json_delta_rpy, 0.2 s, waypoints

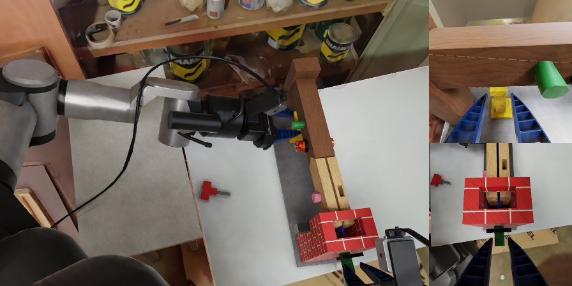R 343 -163 161, 33 41 -85, 77 -64 -2, 23. L 539 96 62, 70 -60 -38, -65 -76 0, 37. Camera 152 -21 775, 29 28 -91, 69 -72 0

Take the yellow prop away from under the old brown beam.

{"right": {"position": {"x": 13.1, "y": -19.0, "z": 7.1}, "rotation": {"roll": 0.5, "pitch": 1.7, "yaw": -0.1}, "grip": 0.24}, "left": {"position": {"x": 7.1, "y": -7.7, "z": -2.9}, "rotation": {"roll": -0.1, "pitch": -0.1, "yaw": -0.2}, "grip": 0.37}}
